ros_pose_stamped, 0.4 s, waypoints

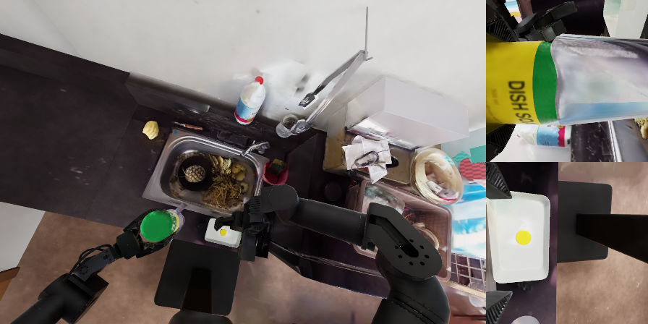R 225 -34 123, -37 21 -91, 4 98 21, 103. L 228 183 206, 70 -71 -3, 71 70 0, 84. Camera 295 59 900, 28 -11 -95, 22 -96 17
right_pose: {position: {x: 0.2245, y: -0.0341, z: 0.1225}, orientation: {x: 0.002, y: -0.976, z: -0.108, w: 0.188}}
right_gripper: {position: 0.1027}
left_pose: {position: {x: 0.2277, y: 0.1832, z: 0.2060}, orientation: {x: 0.277, y: 0.662, z: -0.268, w: 0.643}}
left_gripper: {position: 0.0835}

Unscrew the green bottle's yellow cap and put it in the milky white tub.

right_pose: {position: {x: 0.2248, y: -0.0347, z: 0.1223}, orientation: {x: -0.002, y: -0.976, z: -0.109, w: 0.188}}
right_gripper: {position: 0.1026}
left_pose: {position: {x: 0.2276, y: 0.1813, z: 0.2003}, orientation: {x: 0.271, y: 0.660, z: -0.270, w: 0.647}}
left_gripper: {position: 0.0420}
